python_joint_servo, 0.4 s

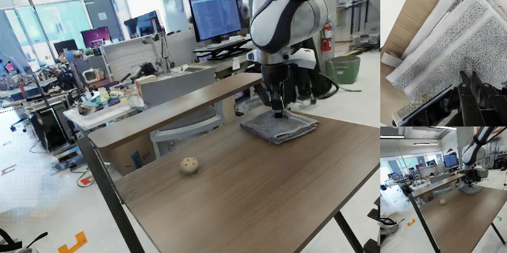R joints -12 61 3 -77 -8 138 -39, 714 -131 42, 0 -4 -100, -55 83 -3, 9. Camera 272 436 358, 80 -45 -40, -56 -81 -20
arm.servo_j([-0.213, 1.058, 0.050, -1.341, -0.131, 2.411, -0.675])
arm.gripper.move(0.009)

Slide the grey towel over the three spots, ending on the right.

arm.servo_j([-0.235, 1.066, 0.080, -1.313, -0.105, 2.382, -0.713])
arm.gripper.move(0.000)
